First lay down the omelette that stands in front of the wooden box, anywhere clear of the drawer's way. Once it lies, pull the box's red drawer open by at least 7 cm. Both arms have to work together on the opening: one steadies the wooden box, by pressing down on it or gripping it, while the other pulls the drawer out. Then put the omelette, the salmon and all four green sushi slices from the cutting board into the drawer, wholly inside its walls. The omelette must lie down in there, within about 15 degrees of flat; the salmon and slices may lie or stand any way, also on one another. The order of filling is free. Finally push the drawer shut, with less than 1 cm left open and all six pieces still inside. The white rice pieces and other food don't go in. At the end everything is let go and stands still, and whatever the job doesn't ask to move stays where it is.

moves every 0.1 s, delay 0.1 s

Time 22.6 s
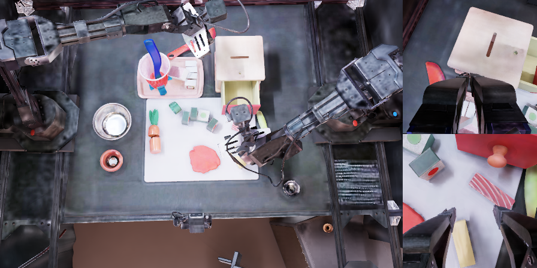C576 R525760312488589544594496533044 L503726376555581521465499594000

R499503481495492499500 L480460492501500496500
R500503482495492499505 L479462492501500496500
R499503479495491499505 L475461490501500497500
R499504476494489498500 L471455488501500496500
R500503482496492499500 L479464490501500496500
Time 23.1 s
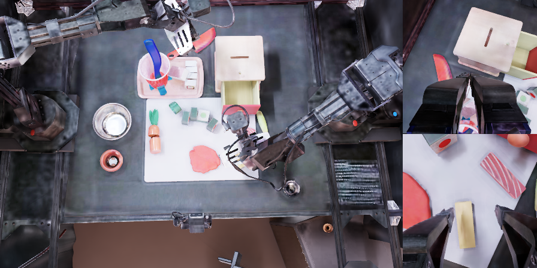C576 R525762304485592536589496546049 L493714373556580522465499593000

R500504485496495499500 L479466490500500497500
R499506485495496499500 L475464488
R499507484494495499500 L471458486501501497500
R500507488496496499500 L479467489501501497500
R501506492 L479468489501501497500
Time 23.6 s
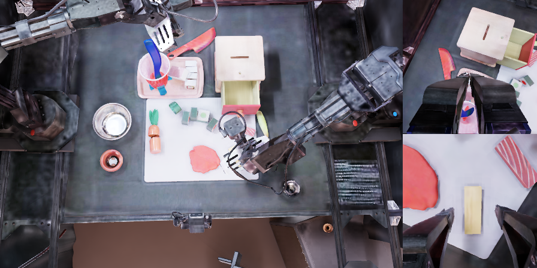C576 R524762300484594529586499552049 L483704369556579522465499593000

R502505495 L477469489
R502505495 L476467489
R502505495 L479471490
R502505496 L486478493
R501503497 L488482494
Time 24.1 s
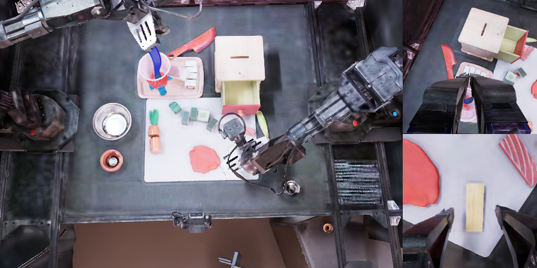C576 R525763299484595528585499552049 L475695366557579522465499594000

R501502499 L489482494
L489482494
L491484494
L492484494
L492484494
